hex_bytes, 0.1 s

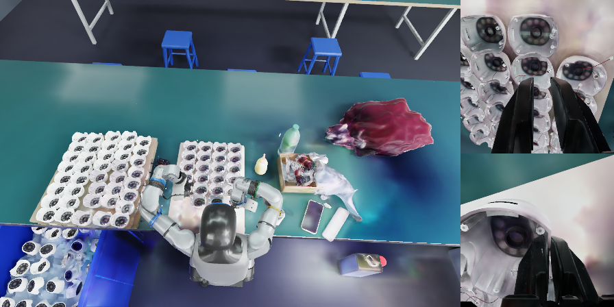R 62 1101 410, 5 100 7, -32 8 -94, 4. L -167 1022 460, 24 97 -1, -97 24 3, 14. Camera 1181, 2 84 54, 100 -3 0

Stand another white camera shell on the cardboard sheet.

7D182D8147F67E8723FFF800800800800800800D6F
